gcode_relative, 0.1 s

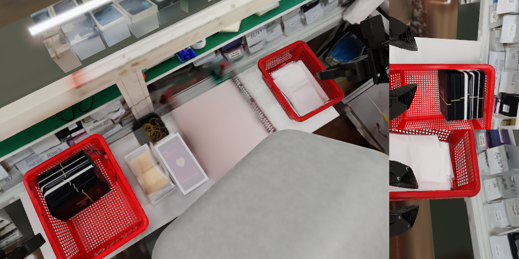R 359 -543 60, 48 15 -86, 2 -99 -16, 28. L 265 413 176, 27 -14 -95, 8 -98 16, 58. Camera 149 38 889, 26 -13 -96, -45 -89 0

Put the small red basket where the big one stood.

T1 G91 G1 X0.0 Y0.0 Z0.0 A0.0 B0.0 C0.0 S0.0
T2 G91 G1 X0.0 Y0.0 Z0.0 A0.0 B0.0 C0.0 S59.2
